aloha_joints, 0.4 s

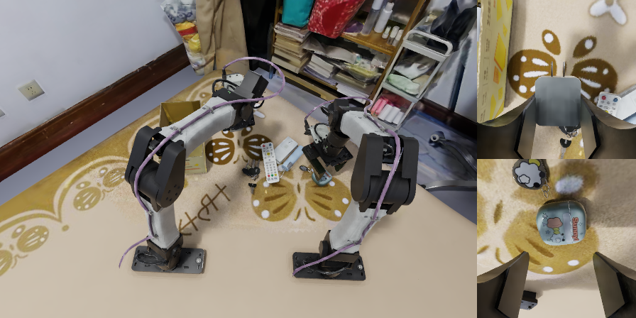R joints -3 99 68 -55 -4 -32, 289 -253 75, 7 5 -100, 49 -87 -1, 75. L joints -32 101 85 -40 -29 -39, 399 55 178, 68 16 -71, 27 -96 5, 46. Camera -188 31 846, 55 1 -83, 4 -100 1
[-0.556, 1.758, 1.487, -0.697, -0.513, -0.688, 0.53, -0.049, 1.731, 1.189, -0.960, -0.061, -0.560, 0.86]

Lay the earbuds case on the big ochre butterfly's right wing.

[-0.198, 1.673, 1.455, -0.549, -0.261, -0.258, 0.00, -0.016, 1.771, 1.211, -0.958, -0.051, -0.619, 0.87]
